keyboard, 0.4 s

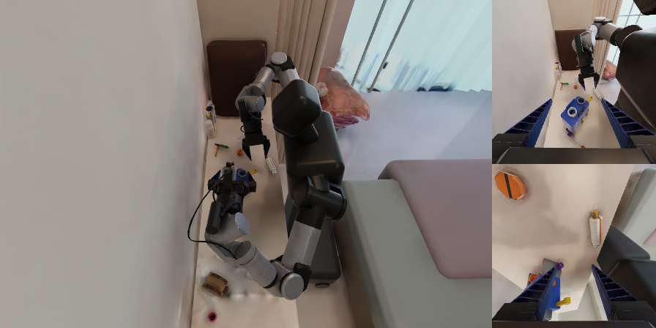R 61 1013 813, 15 94 -31, 99 -14 7, 71. L -45 782 557, 5 26 97, 100 0 -5, 103. Camera 1118, 0 79 61, 100 0 0

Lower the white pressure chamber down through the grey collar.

R> d53 f41 w39 k12 q11 j7 x11
